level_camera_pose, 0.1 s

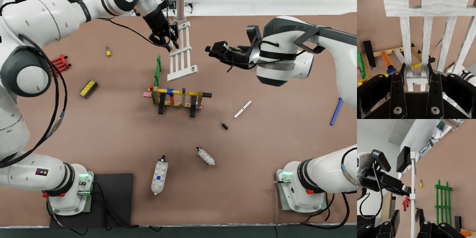R 123 690 532, -76 42 49, 49 87 2, 34. L -26 765 612, 48 81 -34, 86 -51 1, 37. Camera 1055, 0 94 34, 100 0 0
R531673383424542549549587502034 L494691403548581466586449501037

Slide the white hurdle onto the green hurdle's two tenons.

R526675386424542549550587502034 L494691403548581466586450501000
